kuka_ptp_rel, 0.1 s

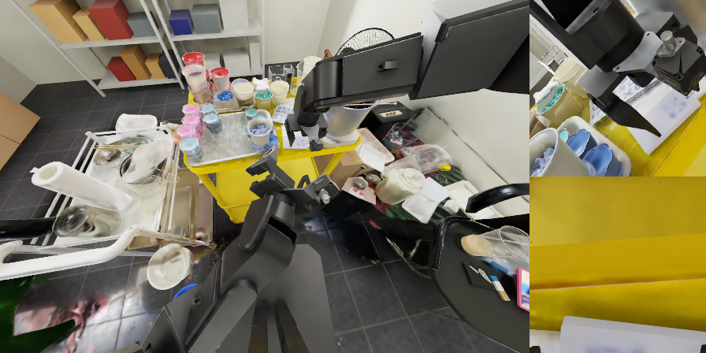R joints -89 22 112 -94 51 60 -44, 559 -101 19, 0 -1 -100, -9 100 -1, 64. L joints -10 0 -47 134 -47 -12 -49, 397 -33 132, 93 -33 -16, -36 -70 -62, 99. Torso joints 80. Base. Camera 219 26 408, 48 -1 -88, -3 -100 0

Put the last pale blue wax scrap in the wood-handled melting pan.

R: PTP_REL {A1 -0.02, A2 -0.60, A3 -0.17, A4 0.09, A5 -0.03, A6 0.46, A7 0.10}
R: GRIP(51.7)
